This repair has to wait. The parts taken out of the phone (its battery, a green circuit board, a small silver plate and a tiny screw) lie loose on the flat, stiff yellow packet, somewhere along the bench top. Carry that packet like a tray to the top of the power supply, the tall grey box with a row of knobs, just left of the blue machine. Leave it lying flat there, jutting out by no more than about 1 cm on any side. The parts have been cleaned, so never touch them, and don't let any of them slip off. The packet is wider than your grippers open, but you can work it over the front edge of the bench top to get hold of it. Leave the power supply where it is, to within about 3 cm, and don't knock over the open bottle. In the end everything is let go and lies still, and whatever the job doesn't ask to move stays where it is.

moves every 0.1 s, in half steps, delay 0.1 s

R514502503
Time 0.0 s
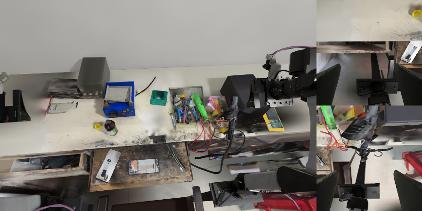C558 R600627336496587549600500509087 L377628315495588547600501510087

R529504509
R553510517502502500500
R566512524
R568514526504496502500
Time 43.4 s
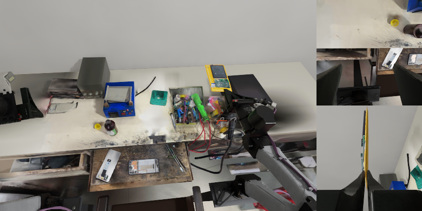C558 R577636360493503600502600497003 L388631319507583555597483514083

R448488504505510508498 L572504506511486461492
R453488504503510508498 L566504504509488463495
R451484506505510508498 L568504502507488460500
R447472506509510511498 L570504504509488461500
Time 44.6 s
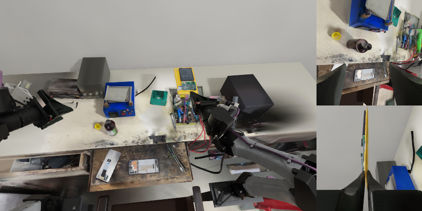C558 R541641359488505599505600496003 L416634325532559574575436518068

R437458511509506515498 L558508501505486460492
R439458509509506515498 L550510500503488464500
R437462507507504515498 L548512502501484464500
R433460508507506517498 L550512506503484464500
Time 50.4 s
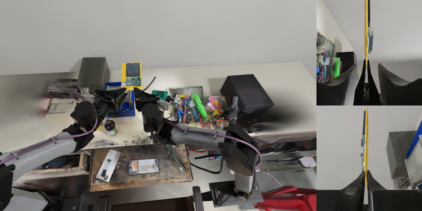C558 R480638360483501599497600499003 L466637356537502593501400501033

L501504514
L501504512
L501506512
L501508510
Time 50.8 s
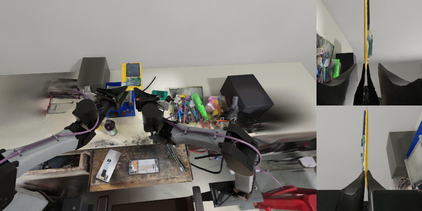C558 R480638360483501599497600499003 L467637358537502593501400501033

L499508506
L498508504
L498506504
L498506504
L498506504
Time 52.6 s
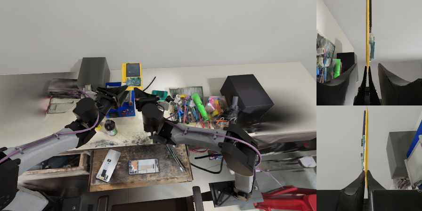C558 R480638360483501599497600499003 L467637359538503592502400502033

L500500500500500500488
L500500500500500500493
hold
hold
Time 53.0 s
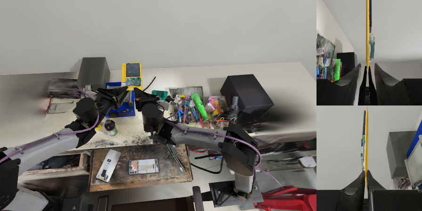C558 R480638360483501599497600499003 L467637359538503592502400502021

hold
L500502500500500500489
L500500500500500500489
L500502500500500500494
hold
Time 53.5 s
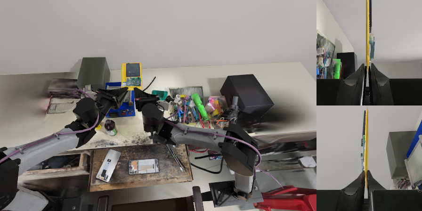C558 R480638360483501599497600499003 L467637359538503592502400502010

hold
hold
L500502500500500500489
L500500500500500500489
hold
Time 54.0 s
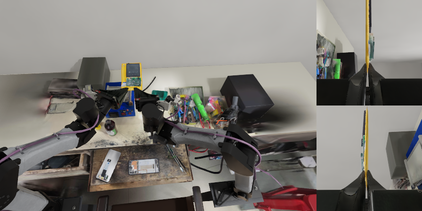C558 R480638360483501599498600499003 L467638359538503592502400502003

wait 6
R498498500500500502514
R498498500500500502510
R500498500500500500507
R500506500
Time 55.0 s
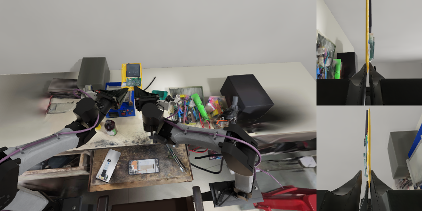C558 R480637361483500599496600499013 L467638359538503592502400502003

R500506500
R500506500
R500506500500500498513
R500506500500500498513
R500506500500500496508
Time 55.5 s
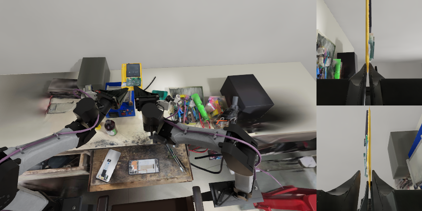C558 R480637361483500599496600499021 L467638359538503592502400502003

R500508500
R500508500
R500508500
R501508494
R503508488
R507510470498500496512 L494500501
R514510457498500496512 L490502503
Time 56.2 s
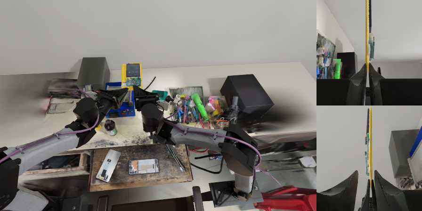C558 R479637360482500598495600499028 L467638359538503592502400502003

R533510441498502496511 L475506512
R554496432500504498505 L462510517
R568476432 L446516524498502502498
R574472436 L440524527
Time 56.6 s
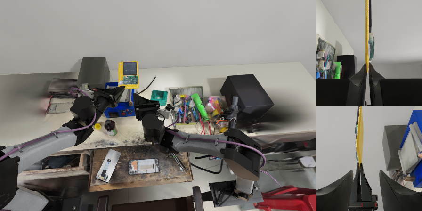C558 R481641350481502598498600498041 L462637362537502593501400502003

R562480455 L433530528496506502498
R549492470 L435536529496508502498
R538498483 L452536520496508502498
R529500490 L454534518494508501498
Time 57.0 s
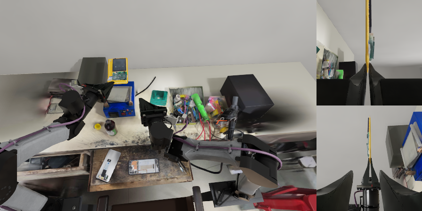C558 R487638343482500598497600499041 L449639369535503594501400502003

R525494494 L450532520496510502498
R523492494 L454526518498508500498
R523492494 L450522524498508500498
R523492494 L450518526498508500498
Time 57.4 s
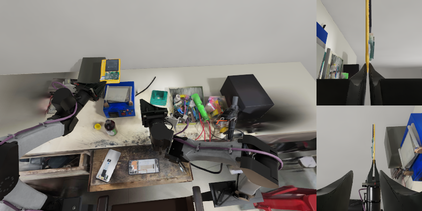C558 R487639343482501598497600499041 L439644373536506593501400505003

R523492494 L454508524500508500498
R523492494 L449504528502506498498
R516490495 L447502530502508498498
R508496499 L454504526502508500498
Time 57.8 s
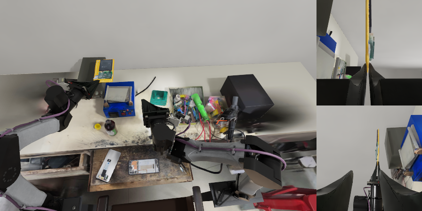C558 R489638342483500599497600499041 L429647378536507593501400507003

R504504500 L449506528502508500498
R502506500 L447506530502508500498
R502506500 L454506526502508500498
R502506500 L456508522502506500498
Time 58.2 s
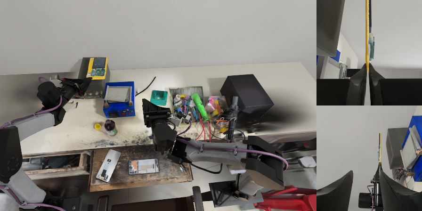C558 R490637342483500599496600499041 L418649383537507593500400508003

R502506500 L466506519502508500498
R502506500 L470506520502508500498
R502506500 L477504514
R502506500 L481502512
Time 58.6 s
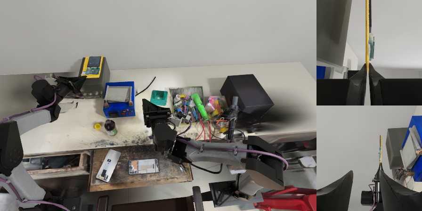C558 R490637342483500599496600499041 L411651387538507592500400508003

L485502511
L485502511
L485504509
L487504509
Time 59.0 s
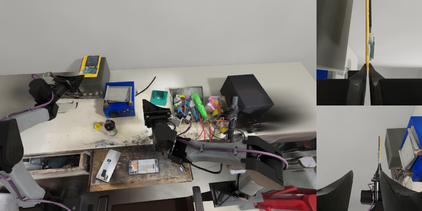C558 R490638342483500599497600499041 L408651388539506592499400507003

L487504509500502502498
L487504511
L489504507
L494504505
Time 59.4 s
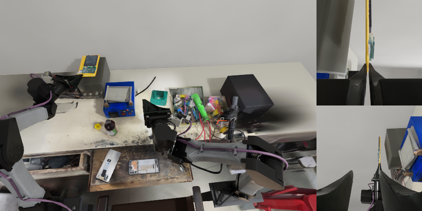C558 R490638342483500599497600499041 L405652389539506592499400507003

L500504504
L500502504
L500502504
hold
L500502504
L500504504
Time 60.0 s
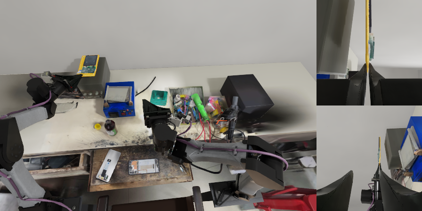C558 R490638342483500599497600499041 L405652389539506592499400507003

hold
hold
hold
hold
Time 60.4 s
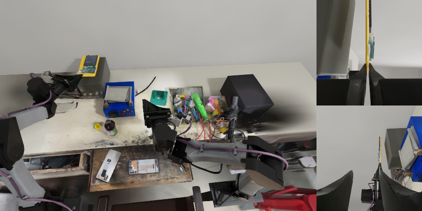C558 R490638342483500599497600499041 L405652390540507591500400507003

hold
L500504500498500500498
L500508500
L500512500494500499498
L500516500494500499498
L502514500
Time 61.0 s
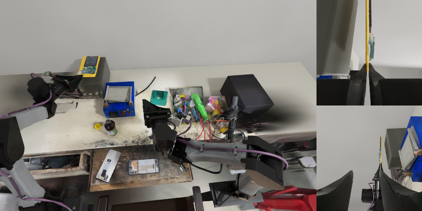C558 R490638342483500599497600499041 L405654390540509591500400509003

L502514500496500500498
L502516498494500499498
L502516498
L502516498496500500498
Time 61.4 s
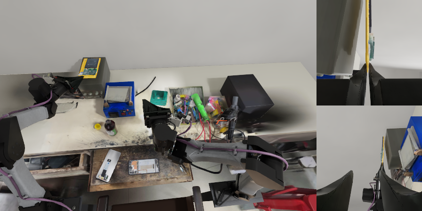C558 R490638342483500599497600499041 L405656390540511591500401512003

L502520498494500499498
L502520498
L502520498
L502522498
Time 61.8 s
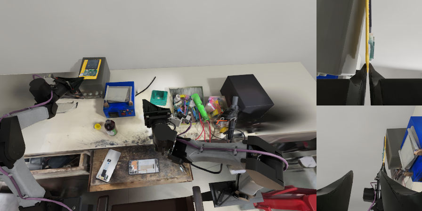C558 R490638342483500599497600499041 L405657390540512591500401514003

L502522498
L502526496
L502530496
L502530496
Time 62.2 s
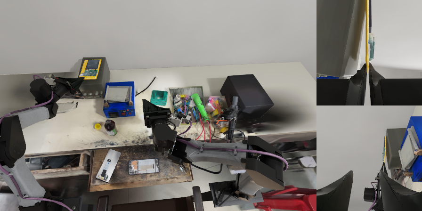C558 R490638342483500599497600499041 L405658390540512591500401513003

L503536494494498499498
L503540494494498499498
L503540494492498499498
L503546492492498499498
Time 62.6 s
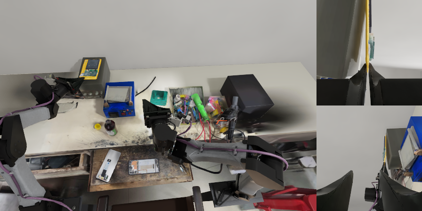C558 R490638342483500599497600499041 L405659391540510591500401511003

L503550492490498499497
L503550492490498499498
L503554490490498499497
L503560490490498499497
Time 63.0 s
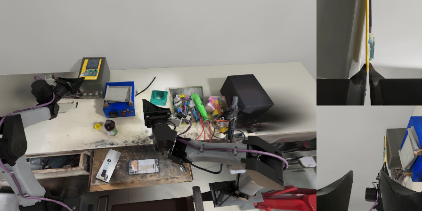C558 R490638342483500599497600499041 L405659391540509591500401510003

L503560490488498499498
L503560488486498499497
L503562488486498499498
L500500500500500500498
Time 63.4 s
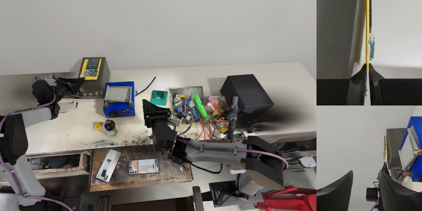C558 R490638342483500599497600499041 L405660391540508591501400509003

hold
hold
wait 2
L500500500496500500514
hold
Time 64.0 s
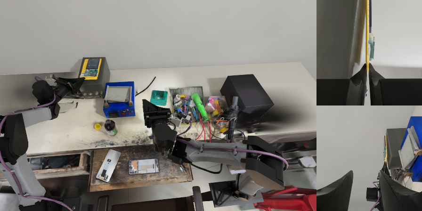C558 R490638342483500599497600499041 L405660392540508591501400509004

L500496500490498499500
L502504498480496498495
L502500498476496500504
L502492498478496500500
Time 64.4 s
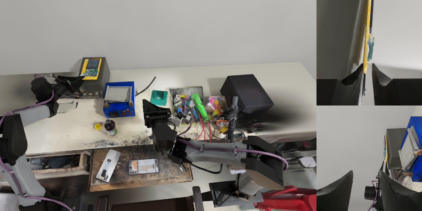C558 R490638342483500599497600499041 L405660392541515590499401516013

L502486498478498502512
L504486500478498504507
L504484496476498504512
L505482492475498506509
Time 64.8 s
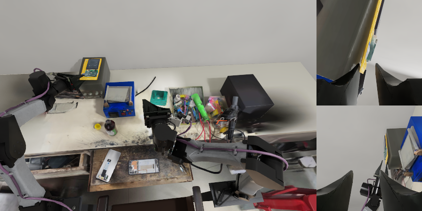C558 R490638342483500599497600499041 L404659393541530586499406533026

L508482479482498504508
L509482469490498505500
L510474451496498506500
L512466433
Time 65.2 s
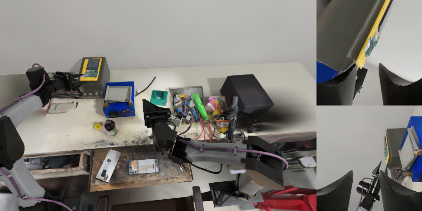C558 R490638342483500599497600499041 L404659390541540582499411545035

L511468445
L511466447
L508478449
L509484445
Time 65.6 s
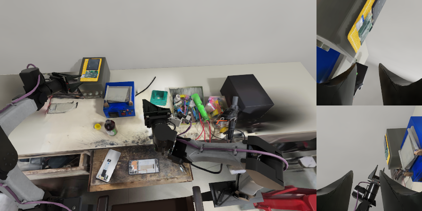C558 R490638342483500599497600499041 L405653383540540582500410544035

L506482450
L506482456
L505488462
L503492466
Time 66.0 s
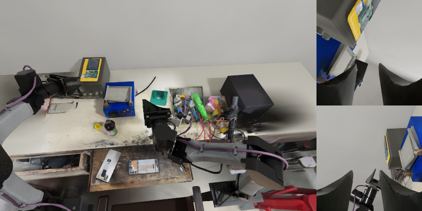C558 R490638342483500599497600499041 L406650378540540582501410543035

L503496468
L503496468
L503496468
L501496470
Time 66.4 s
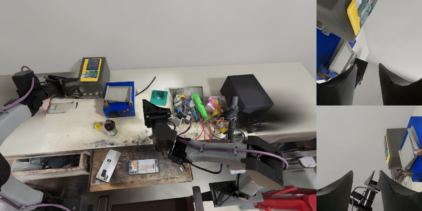C558 R490638342483500599497600499041 L407648375540540582501410544035

L500498476
L500502480
L500504482
L500506482
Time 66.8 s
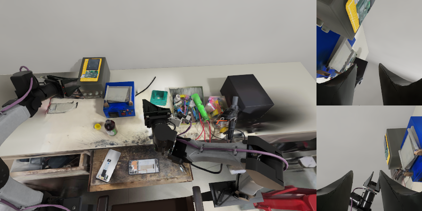C558 R490638342483500599497600499041 L407647374540540582501410543035

L500506482
L500506482
L500504482
L500504482
L499500488
L499502490
L499504490
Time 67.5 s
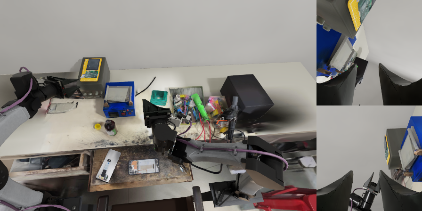C558 R490638342483500599497600499041 L407647372540540582501410544035

L499502494
hold
hold
hold
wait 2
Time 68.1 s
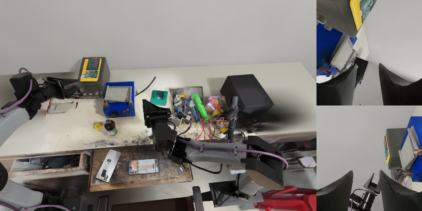C558 R490638342483500599497600499041 L407648372540541582501410544035

hold
hold
hold
hold
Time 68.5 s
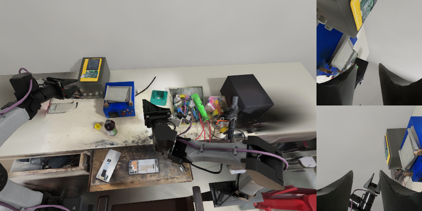C558 R490638342483500599497600499041 L407648372539541582501410544035

hold
hold
hold
hold
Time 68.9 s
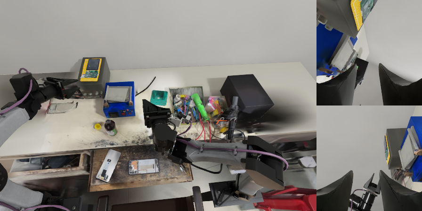C558 R490638342483500599497600499041 L407648371539541582501410544035

hold
hold
hold
hold
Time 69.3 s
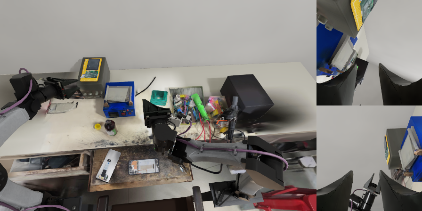C558 R490638342483500599497600499041 L407648371539541582501410544035

done
